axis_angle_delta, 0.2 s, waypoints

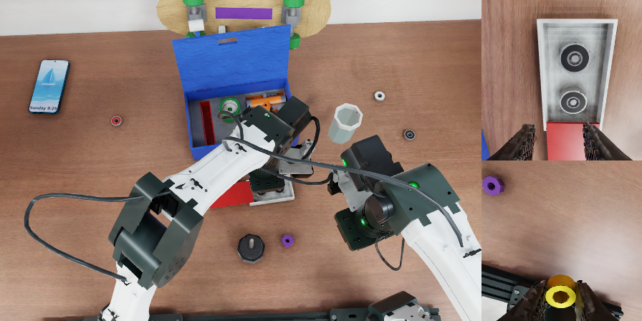R 165 -187 165, 2 1 -100, 34 -94 0, 18. L 305 -29 68, 2 -2 -100, -99 -11 -2, 34. Camera 23 20 891, 37 0 -93, -3 -100 -1

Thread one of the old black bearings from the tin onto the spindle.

right position: 0.0 0.0 0.0; rotation: 0.35 0.43 0.83 0.1; gripper: 0.0
left position: -0.5 0.5 -1.0; rotation: 0.72 0.66 -0.21 2.2; gripper: 3.3
